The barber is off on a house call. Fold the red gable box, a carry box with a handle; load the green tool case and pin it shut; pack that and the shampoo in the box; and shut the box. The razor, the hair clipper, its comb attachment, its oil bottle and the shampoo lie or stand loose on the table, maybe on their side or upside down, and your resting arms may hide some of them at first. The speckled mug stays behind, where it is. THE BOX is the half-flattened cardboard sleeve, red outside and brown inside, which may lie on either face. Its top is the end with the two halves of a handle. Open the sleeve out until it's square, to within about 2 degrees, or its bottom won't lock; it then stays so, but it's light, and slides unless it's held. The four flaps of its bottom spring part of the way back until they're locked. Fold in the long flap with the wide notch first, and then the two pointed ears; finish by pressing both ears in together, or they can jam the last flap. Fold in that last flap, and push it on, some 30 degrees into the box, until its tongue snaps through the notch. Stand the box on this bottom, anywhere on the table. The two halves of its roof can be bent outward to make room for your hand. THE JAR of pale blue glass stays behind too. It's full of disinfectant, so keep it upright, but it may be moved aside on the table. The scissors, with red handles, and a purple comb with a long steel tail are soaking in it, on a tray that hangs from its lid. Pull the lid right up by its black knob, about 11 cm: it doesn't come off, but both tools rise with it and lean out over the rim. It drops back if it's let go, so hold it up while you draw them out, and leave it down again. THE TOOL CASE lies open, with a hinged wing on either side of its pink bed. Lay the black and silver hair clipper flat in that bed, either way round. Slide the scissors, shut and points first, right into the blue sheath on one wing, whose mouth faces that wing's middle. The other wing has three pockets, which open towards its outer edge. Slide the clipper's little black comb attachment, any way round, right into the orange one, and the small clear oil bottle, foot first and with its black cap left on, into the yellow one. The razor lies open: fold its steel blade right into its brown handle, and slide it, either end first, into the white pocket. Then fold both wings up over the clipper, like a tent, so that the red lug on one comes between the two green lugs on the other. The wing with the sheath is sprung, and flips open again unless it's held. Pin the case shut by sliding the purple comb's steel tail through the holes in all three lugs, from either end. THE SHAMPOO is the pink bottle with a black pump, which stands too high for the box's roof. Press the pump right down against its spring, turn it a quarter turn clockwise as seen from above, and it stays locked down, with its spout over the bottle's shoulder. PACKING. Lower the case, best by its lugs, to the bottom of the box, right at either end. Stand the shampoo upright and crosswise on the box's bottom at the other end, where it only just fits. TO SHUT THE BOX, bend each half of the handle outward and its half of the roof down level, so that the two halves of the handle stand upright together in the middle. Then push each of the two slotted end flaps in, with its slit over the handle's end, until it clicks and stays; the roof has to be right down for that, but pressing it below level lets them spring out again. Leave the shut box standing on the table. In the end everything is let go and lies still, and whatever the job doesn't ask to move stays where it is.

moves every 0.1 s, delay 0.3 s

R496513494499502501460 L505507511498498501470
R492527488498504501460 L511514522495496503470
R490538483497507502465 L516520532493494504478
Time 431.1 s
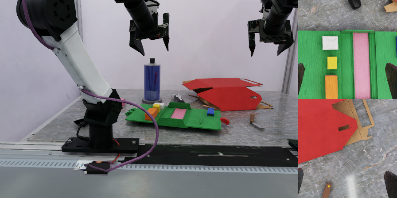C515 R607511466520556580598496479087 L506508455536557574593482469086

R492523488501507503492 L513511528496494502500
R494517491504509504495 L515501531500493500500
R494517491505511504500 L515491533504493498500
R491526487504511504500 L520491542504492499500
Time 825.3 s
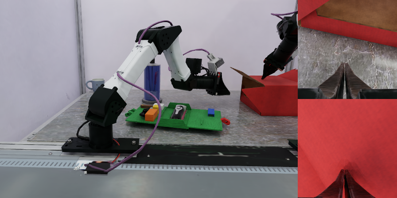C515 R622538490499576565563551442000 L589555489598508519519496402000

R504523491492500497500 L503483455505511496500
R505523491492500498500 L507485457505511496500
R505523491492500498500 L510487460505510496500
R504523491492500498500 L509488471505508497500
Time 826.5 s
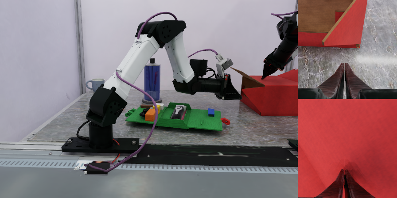C515 R622538490499576565563551442000 L594553466600505499499498400000

R504523491492500498500 L511505498
R505523491492500498500 L511509497
R505523491492500497500 L509511497
R504523491492500497500 L505511497
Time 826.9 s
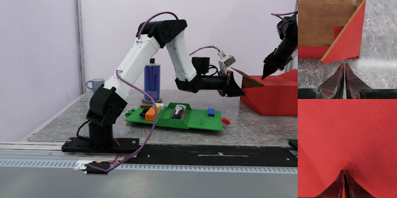C515 R622538490499576565563551442000 L596549466600502498498501400000

R504523491492500497500 L503510498
R505523491492500498500 L503510498
R504523491492500498500 L503510498
R504523491492500498500 L503510498
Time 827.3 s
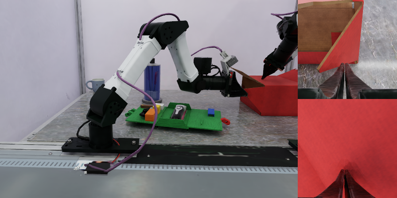C515 R622538490499576565563551442000 L598550465600502497497501400000

R504523491492500497500 L502509498
R504523491492500497500 L501505499
R505523491492500498500
R505523491492500498500 L500498501
R504523491492500497500 L500498501
R504523491492500497500
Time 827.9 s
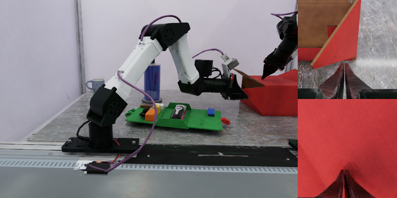C515 R622538490499576565563551442000 L599552465600503497497501400000

R505523491492500498500
R505523491492500498500
R505523491492500497500
R504523491492500497500
R504523491492500498500
R505523491492500498500
R504523491492500497500
R504523491492500497500
R505523491492500498500 L502499503500498500500
R505523491492500498500 L505498505500496500500
R504523491492500497500 L506499507500494500500
R504523491492500497500 L507501508499492500500
R504523491492500498500 L507504507498491501500
R505523491492500498500 L507505508498490501500
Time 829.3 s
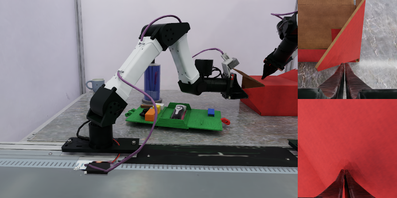C515 R622538490499576565563551442000 L599551466600502500500502400000

R505523491492500497500 L507506509498489501500
R504523490492500497500 L507507510498488501500
R504523491492500498500 L507508510498488501500
R505523490492500498500 L507508509497488501500
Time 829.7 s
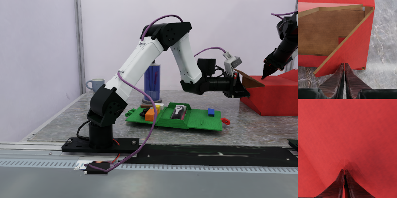C515 R622538490499576565563551442000 L602550468600502507507503400000

R505523490492500497500 L507508508497488501500
R504522490492500497500 L507508508497489501500
R504522490492500498500 L508508508497489501500
R504522490492500498500 L508508507497489501500
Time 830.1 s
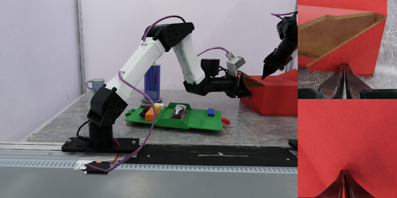C515 R622538490499576565563551442000 L604551470599502517517503401000

R504523489492500498500 L508508507497488501500
R504522489492500497500 L508508506496488501500
R504522489492500497500 L508508505496489501500
R504523489492500498500 L508508505496489501500
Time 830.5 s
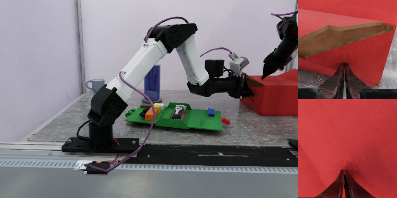C515 R622538490499576565563551442000 L606551471597501525525504403000

R504522489492500498500 L506508504496491501500
R504522489492500497500 L503508503496494501500
R504522489492500497500 L500508503497496501500
R504522489492500498500 L499509502497497501500
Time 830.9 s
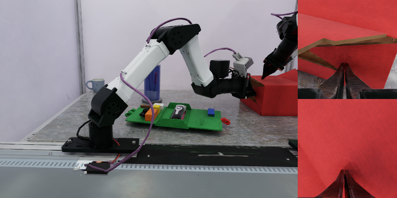C515 R622538490499576565563551442000 L609551472594501534534504406000

R504522489492500498500 L500508501497498501500
R504522489492500498500 L500508500497499501500
R504522489492500497500 L501507499497500501500
R504522489492500498500 L501506498
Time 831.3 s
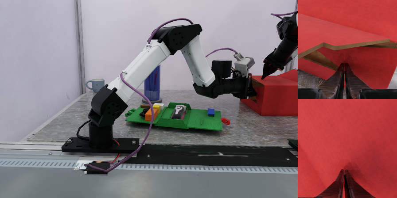C515 R622538490499576565563551442000 L610551473593501537537503407000

R504522489492500498500 L501505498
R504522489492500498500 L500504498
R504522489492500497500 L500503498
R504522489492500498500 L501501498
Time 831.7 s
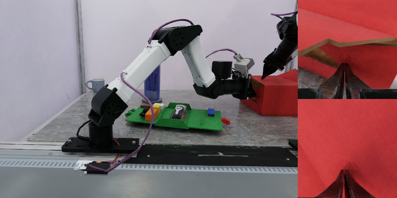C515 R622538490499576565563551442000 L609552473592502539539502408000

R504522489492500498500 L501500498
R504522489492500498500
R504522489492500497500
R504522489492500497500
R504522489492500498500 L488499494
R504522489492500498500 L476499489
R504522489492500498500 L464497485
R504523489492500497500 L458483486502502499500
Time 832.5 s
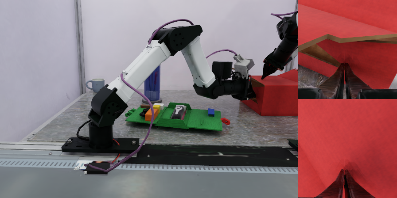C515 R622538490499576565563551442000 L609553473592503539539501408000

R504522489492500497500 L459455495505503494500
R504522489492500498500 L461439501507504491500
R504522489492500498500 L462434509508505491500
R504522489492500498500 L463440511507505493500
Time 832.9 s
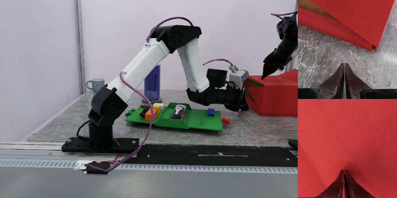C515 R622538490499576565563551442000 L600564466592515536536498407000

R504522489492500497500 L472444511505507496500
R504522489492500498500 L479448511504507499500
R504522489492500498500 L485451511502507502500
R504522489492500498500 L489450514502507502500
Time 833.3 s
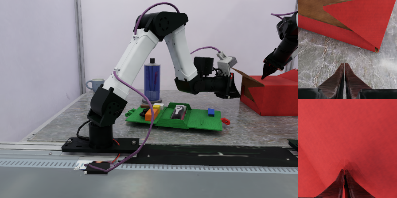C515 R622538490499576565563551442000 L590548470594507532533499405000

R504522489492500497500 L492447517503507502500
R504522489492500498500 L491446518503506502500
R504522489492500498500 L498453519503505502500
R504522489492500497500 L506459519502505502500
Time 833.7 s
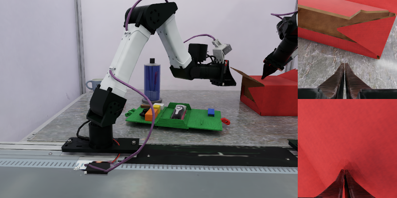C515 R622538490499576565563551442000 L588539473596509527527498404000

R504522489492500497500 L510470515502503502500
R504522489492500498500 L509485511501502502500
R504522489492500498500 L505505508500501504500
R504522489492500498500 L503517508498500505500
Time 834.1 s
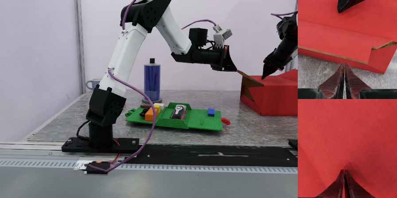C515 R622538490499576565563551442000 L590524479597508522522500403000

R504522489492500498500 L503513508499500504500
R504522489492500497500 L504503508
R504522489492500497500 L505495508
R504522489492500498500 L504494506503499500500
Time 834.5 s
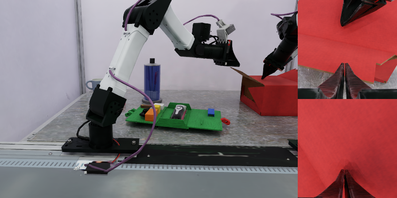C515 R622538490499576565563551442000 L593524482597510521521499402000

R504522489492500498500 L502496504
R504522489492500497500 L500499503
R504522489492500498500 L499499503
R504522489492500498500 L498499504
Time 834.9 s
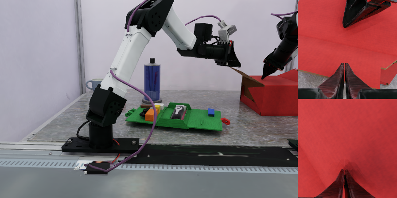C515 R622538490499576565563551442000 L595523483597510521521499402000

R504522489492500497500 L498498505
R504522489492500497500 L498498504
R504522489492500498500 L498498504
R504522489492500498500 L498499504
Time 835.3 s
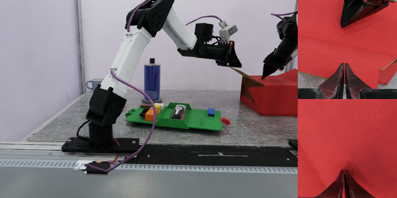C515 R622538490499576565563551442000 L596523482597511520521499402000

R504522489492500498500 L498499503
R504522489492500498500 L499499503
R504522489492500497500 L499499502
R504522489492500497500
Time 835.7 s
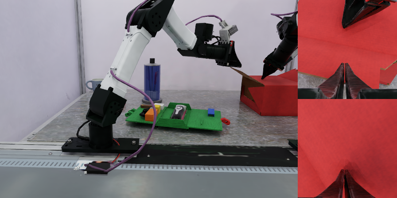C515 R622538490499576565563551442000 L596523483597511521521501402000

R504522489492500498500
R504522489492500498500
R504523488491500497500 L500506501
R504525487491500497500 L501513501
R505526486490500497500 L501520502
R505527486490500497500 L502524502
R505528485489500497500 L498524501
R505529484489500497500 L495524499
R505529484489500497500 L493526498
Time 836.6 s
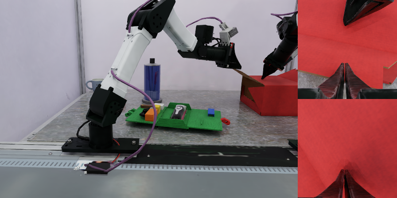C515 R622538490499576565563551442000 L596527484597511521521500402000

R505529484489500497500 L493528498
R505529484489500497500 L495531499
R505529484489500497500 L496532498
R505529484489500497500 L499531498
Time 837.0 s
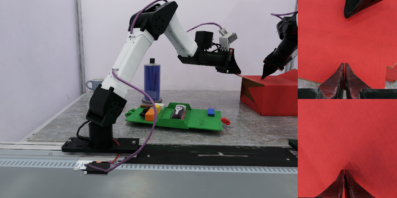C515 R622538490499576565563551442000 L596531484597510521521501402000

R505529484489500497500 L501530497500499500500
R505529484489500497500 L504529497
R505529484489500497500 L505529496500499499500
R505528484489500497500 L506527496
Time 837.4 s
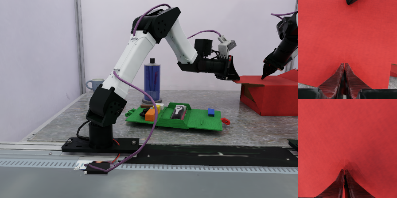C515 R622538490499576565563551442000 L596538484597510522522501402000

R505529484489500497500 L508523495500499499500
R505529484489500497500 L510519493500499498500
R505529484489500497500 L512515493
R505529484489500497500 L514512494
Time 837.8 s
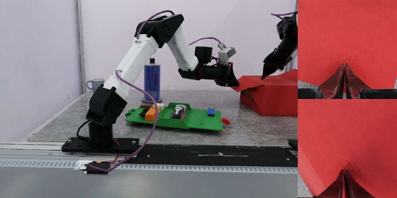C515 R622538490499576565563551442000 L597545486597510523523502403000

R505529484489500497500 L515512494499499498500
R505529484489500497500 L517511494
R505529484488500497500 L517510493499499497500
R505529483488500497500 L518509493499500497500
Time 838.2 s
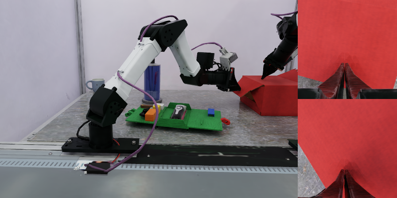C515 R622538490499576566563551442000 L600550486596508525525503403000

R505529483488500497500 L518507493499500497500
R505529483488500497500 L518506492499500497500
R505529482488500497500 L517504492499500497500
R505529482488500497500 L516503492499500497500
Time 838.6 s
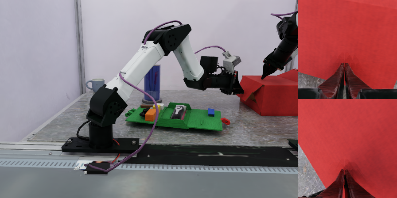C515 R622538490499575566563551442000 L603552486596508527526503404000

R505529482488500497500 L516502492499500497500
R505529482488500497500 L515501492499500497500
R505528482488500497500 L515500492499500497500
R505529482488500497500 L513500492499501497500
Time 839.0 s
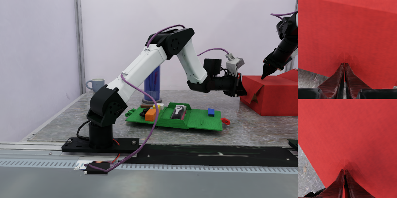C515 R622538491499575566563551442000 L607554486596507528528503404000

R505529482488500497500 L510499492498501498500
R505529482489500497500 L508499492498502498500
R505529482488500497500 L506498492
R505529482488500497500 L507498492
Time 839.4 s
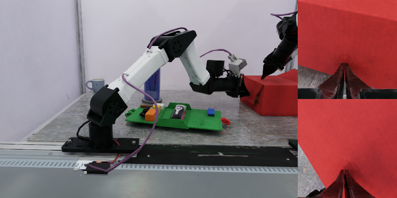C515 R622538491499575566563551442000 L609555486596506529529503404000

R505529482488500497500 L507498492
R505529482488500497500 L506498492
R505529482488500497500 L505498492
R505529482488500497500 L504498493
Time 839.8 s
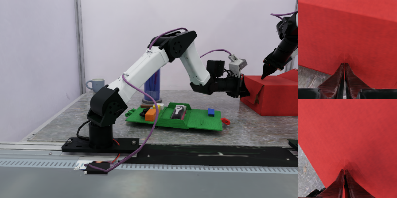C515 R622538491499575566563551442000 L609555486596505529529502404000

R505529482488500497500 L504498494
R505529482488500497500 L503498495
R505529482488500497500 L502499497
R505528482488500497500 L500498499
